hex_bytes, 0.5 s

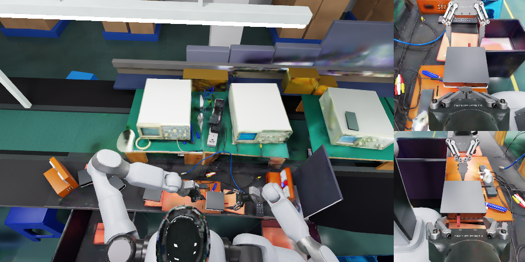R 200 1282 389, -73 68 6, 9 0 100, 79. L 77 1282 399, 62 78 -3, -6 0 -100, 0. Camera 1344, 2 82 57, 100 -2 0

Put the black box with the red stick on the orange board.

9C286EA058338047CD3C95EF7A46488317F77BFFFF
